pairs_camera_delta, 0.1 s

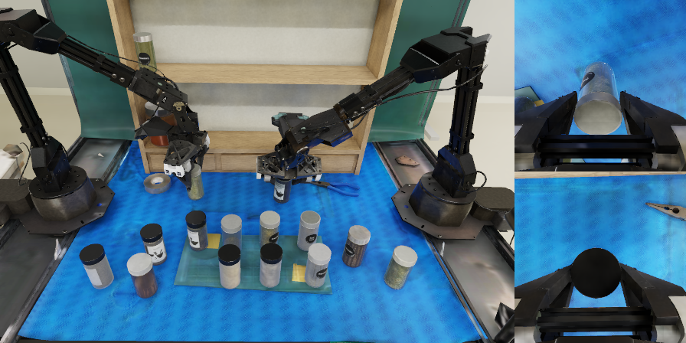R 68 25 854, -6 40 91, 100 3 5, 42. L -165 15 849, 2 80 60, 31 -58 76, 43. Camera 603, 2 -81 -59

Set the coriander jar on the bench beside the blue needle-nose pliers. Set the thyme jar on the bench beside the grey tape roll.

R: position x=+7 y=+11 z=+9 rotation rx=+0.2 ry=+0.9 rz=-1.1 grip=-11 | L: position x=-9 y=+16 z=+10 rotation rx=-0.3 ry=-1.2 rz=+1.7 grip=-11
